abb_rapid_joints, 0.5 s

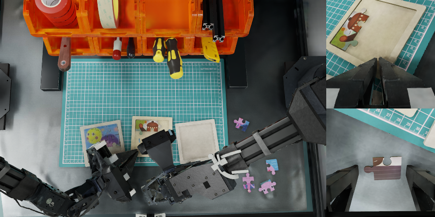R joints 29 33 -3 1 61 95, -230 -58 13, 0 -1 -100, 41 -91 1, 51. L joints -44 33 19 75 62 -118, -158 45 19, 55 -66 -52, -83 -48 -28, 0. Camera -186 -10 790, 19 -3 -98, -2 -100 3
T_ROB_R: MoveAbsJ [29.0,32.6,-3.4,0.8,60.8,94.7], vmax, fine, tool0;
T_ROB_R: g_MoveTo 50.6;
T_ROB_L: MoveAbsJ [-43.5,33.1,18.9,75.2,62.4,-117.9], vmax, fine, tool0;
T_ROB_L: g_MoveTo 0.0;

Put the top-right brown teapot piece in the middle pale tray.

T_ROB_R: MoveAbsJ [28.9,32.9,-3.3,1.0,60.7,94.3], vmax, fine, tool0;
T_ROB_R: g_MoveTo 35.0;
T_ROB_L: MoveAbsJ [-43.4,33.3,19.1,74.4,62.1,-117.8], vmax, fine, tool0;
